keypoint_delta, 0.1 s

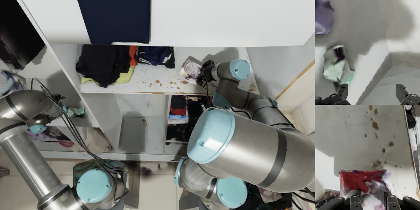R 217 759 636, -31 77 56, -37 44 -82, 39. L -669 1131 682, 34 72 60, 34 -69 64, 88. Camera 842, 0 86 51, 100 0 0

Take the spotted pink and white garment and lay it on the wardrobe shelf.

R500500500486517468514483532 L555443431540483480522493504
